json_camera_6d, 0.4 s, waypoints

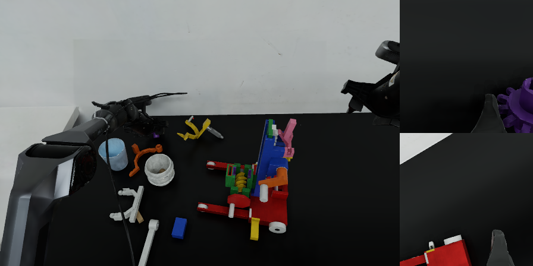R 337 -41 504, 14 21 97, 87 44 -22, 45. L -153 -7 845, 25 21 95, 97 -12 -23, 51. Camera 635, -4 -68 -73
{"right": {"position": [0.337, -0.041, 0.504], "rotation": [0.471, -0.873, 0.124, 0.871, 0.438, -0.224], "gripper": 0.045}, "left": {"position": [-0.153, -0.007, 0.845], "rotation": [-0.065, -0.970, 0.233, 0.967, -0.119, -0.225], "gripper": 0.051}}

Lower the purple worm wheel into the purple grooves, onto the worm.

{"right": {"position": [0.337, -0.041, 0.505], "rotation": [0.471, -0.874, 0.123, 0.871, 0.438, -0.223], "gripper": 0.045}, "left": {"position": [-0.153, -0.010, 0.842], "rotation": [-0.064, -0.971, 0.232, 0.967, -0.118, -0.226], "gripper": 0.010}}
